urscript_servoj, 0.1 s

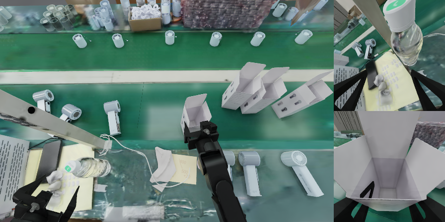R joints -20 21 21 -84 -24 -4 26, 576 -206 125, 92 19 -33, 22 -98 3, 69. L joints -6 -21 -5 126 2 -13 -66, 367 229 151, 78 -1 -62, -33 -85 -41, 99. Camera 403 -108 643, 39 1 -92, 0 -100 -2
servoj([-0.3524, 0.3624, 0.3599, -1.4748, -0.4131, -0.0782, 0.4607]) # right
rq_move(80) # right
servoj([-0.1010, -0.3701, -0.0899, 2.1953, 0.0352, -0.2283, -1.1453]) # left
rq_move(2) # left

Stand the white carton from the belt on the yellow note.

servoj([-0.2713, 0.4199, 0.3391, -1.6337, -0.4264, -0.0762, 0.5015]) # right
rq_move(185) # right
